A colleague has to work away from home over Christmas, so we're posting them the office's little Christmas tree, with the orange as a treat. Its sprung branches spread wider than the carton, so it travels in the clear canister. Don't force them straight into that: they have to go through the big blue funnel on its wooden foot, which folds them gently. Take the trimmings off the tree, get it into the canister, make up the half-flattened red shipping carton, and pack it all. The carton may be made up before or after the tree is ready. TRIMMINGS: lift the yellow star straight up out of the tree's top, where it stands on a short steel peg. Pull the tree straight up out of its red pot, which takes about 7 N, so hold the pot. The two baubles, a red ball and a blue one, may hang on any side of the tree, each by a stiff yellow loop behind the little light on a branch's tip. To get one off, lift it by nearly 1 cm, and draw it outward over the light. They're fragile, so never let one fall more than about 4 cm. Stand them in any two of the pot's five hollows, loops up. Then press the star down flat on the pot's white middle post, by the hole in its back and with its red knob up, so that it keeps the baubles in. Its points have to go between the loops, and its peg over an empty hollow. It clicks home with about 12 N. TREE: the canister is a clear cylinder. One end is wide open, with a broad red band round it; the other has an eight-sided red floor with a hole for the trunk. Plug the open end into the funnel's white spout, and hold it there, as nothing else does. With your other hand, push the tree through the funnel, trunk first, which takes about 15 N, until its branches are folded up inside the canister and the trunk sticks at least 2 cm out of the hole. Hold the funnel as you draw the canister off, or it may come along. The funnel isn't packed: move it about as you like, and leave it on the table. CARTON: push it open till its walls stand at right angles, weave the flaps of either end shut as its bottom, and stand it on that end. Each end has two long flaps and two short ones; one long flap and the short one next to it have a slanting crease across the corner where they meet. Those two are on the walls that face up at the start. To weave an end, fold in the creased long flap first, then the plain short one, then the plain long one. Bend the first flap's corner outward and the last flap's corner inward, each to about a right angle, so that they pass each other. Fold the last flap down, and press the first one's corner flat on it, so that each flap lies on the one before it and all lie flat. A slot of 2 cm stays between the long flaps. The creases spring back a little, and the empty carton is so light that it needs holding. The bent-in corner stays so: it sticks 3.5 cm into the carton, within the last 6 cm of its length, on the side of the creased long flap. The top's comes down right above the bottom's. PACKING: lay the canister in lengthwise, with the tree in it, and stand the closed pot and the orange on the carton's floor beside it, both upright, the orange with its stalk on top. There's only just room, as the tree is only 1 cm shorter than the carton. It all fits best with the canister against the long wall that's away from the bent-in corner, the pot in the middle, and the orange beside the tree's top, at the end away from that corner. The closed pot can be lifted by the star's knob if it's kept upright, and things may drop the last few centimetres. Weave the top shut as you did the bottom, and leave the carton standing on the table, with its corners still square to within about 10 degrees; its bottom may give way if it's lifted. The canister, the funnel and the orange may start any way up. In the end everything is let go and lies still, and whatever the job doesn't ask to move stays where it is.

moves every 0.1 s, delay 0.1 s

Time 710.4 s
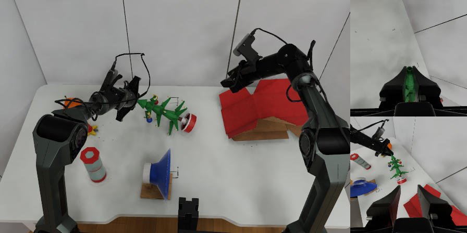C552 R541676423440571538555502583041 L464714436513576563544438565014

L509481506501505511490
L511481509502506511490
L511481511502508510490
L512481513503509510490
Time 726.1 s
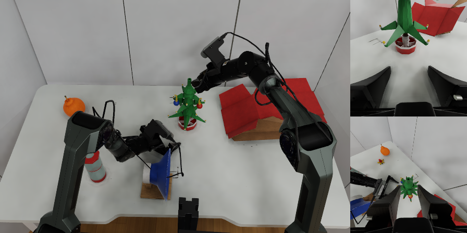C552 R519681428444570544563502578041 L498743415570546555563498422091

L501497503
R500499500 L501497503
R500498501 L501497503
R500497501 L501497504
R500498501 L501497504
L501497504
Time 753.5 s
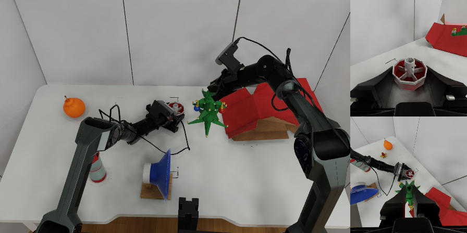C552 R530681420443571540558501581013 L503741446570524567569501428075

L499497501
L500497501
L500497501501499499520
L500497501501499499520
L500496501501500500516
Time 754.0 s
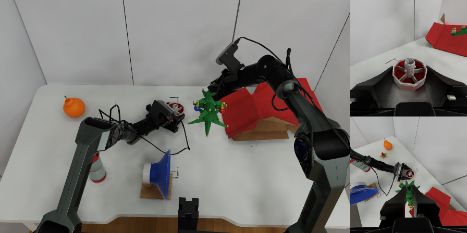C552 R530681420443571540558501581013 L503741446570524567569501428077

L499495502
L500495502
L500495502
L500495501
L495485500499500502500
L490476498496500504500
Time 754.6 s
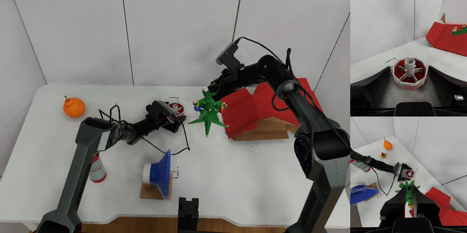C552 R530681420443571540558501581013 L502742446570525567569501428093

L488468496495499505500
L488462495495499506500
L495461488496498509460
L502461483497496513460
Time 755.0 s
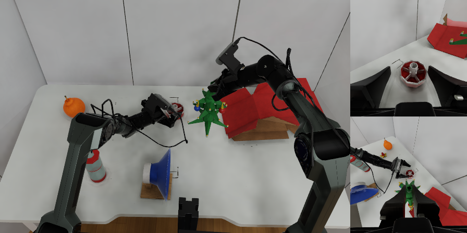C552 R530681420443571540558501581013 L498734445566534567571501429086

L510461475500495517460
L516461470502494519476
L513457466501495520489
L508454463499496521500
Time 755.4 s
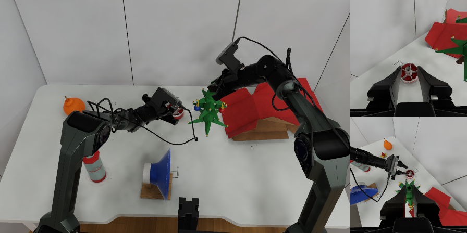C552 R530681420443571541558501581013 L500722438554547569573514433038

L506451461494501518500
L504455463492504516500
L505466471492505509500
L510467475492512505500
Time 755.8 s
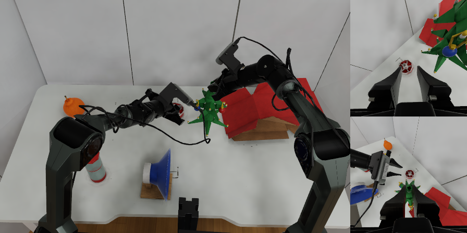C552 R530681420443571541558501581013 L501708427542562566569525432037

L516465475491517500500
L520464476491520497500
L520464480492521494500
L517469485494521493500
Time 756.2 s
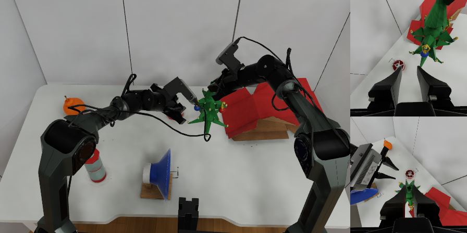C552 R530681420443571541558501581013 L506701420550570552557519420037

L516471487495522491500
L514476490496522489500
L512481492497521488500
L509484494498521487500
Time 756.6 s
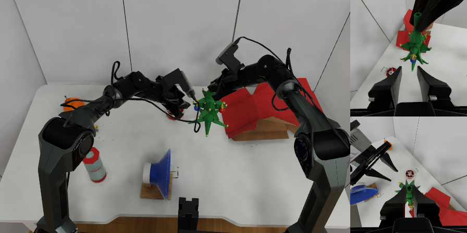C552 R530681420443571541558501581013 L510693416565568533539508408037

L507485496498520486500
L505488497500514490500
L504491497500508494500
L504492497501504497500
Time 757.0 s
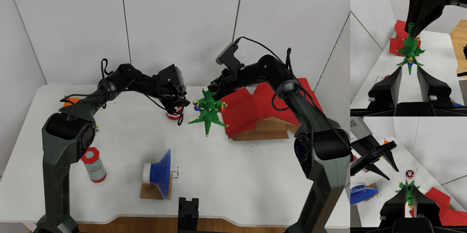C552 R530681420443571541558501581013 L511691416578560517521500402037

L505492497501502497500
L504492498501502498500
L504493498
L504493498
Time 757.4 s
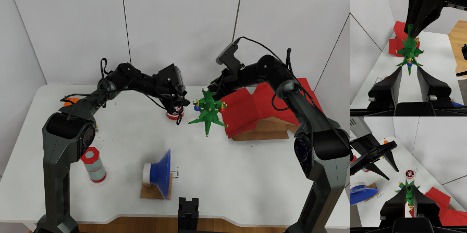C552 R530681420443571541558501581013 L511690416580559515519500402037

L503494498
L503494498
L503494498
L503494498
L503494498
L503495498
L502495499
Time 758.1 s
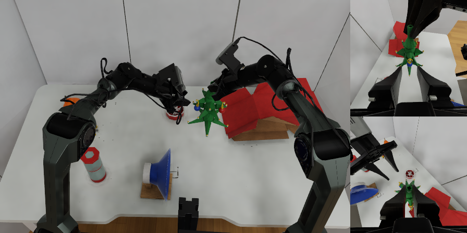C552 R530681420443571540558501581013 L511690416580558515519500402037

L502496499
L502496499
L502497499
L502497499
L502497499
L502497499
L502497499
L501497499
L501498499
L501498499
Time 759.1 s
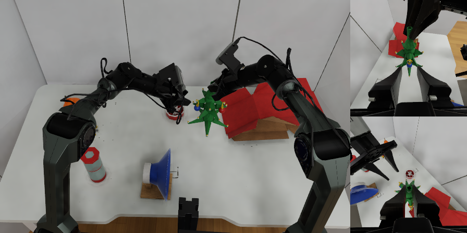C552 R530681420443571540558501581013 L512689416580558515518500402037

L501498499
L501498500
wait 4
L506504500
L512508501
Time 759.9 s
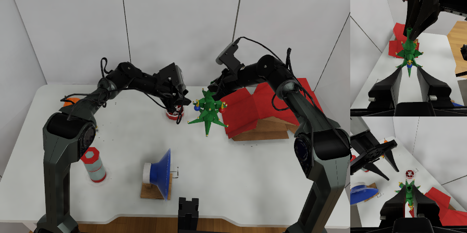C552 R530681420443571540558501581013 L512689416580558515518500402037

L516512502
L516514504
L512512505
L509510506
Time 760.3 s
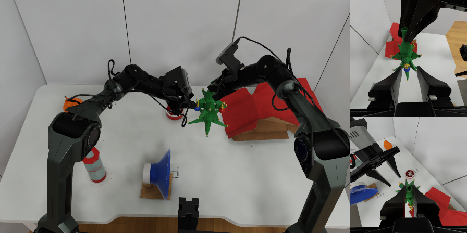C552 R530681420443571540558501581013 L516691414581558512515499401037

L507508506
L506507506
L506507506
L506507506
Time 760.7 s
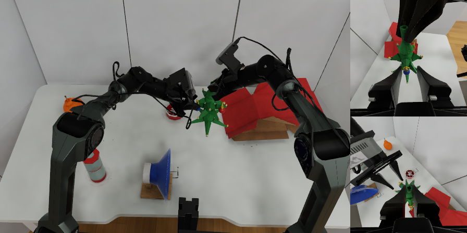C552 R530681420443571540558501581013 L520694415581558512516499401037

L506507506
L506507506
L504506506
L502504505
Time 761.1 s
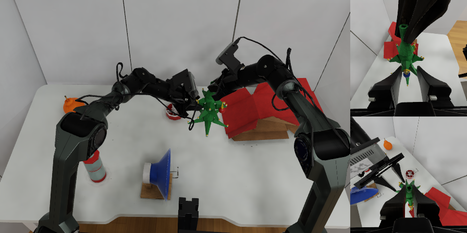C552 R530681420443571540558501581013 L522695415581558512515500401037

L500503505
L500503505
L500503505
L499503504
L499503504
L499503504
L499503504
L499503504
L499503503
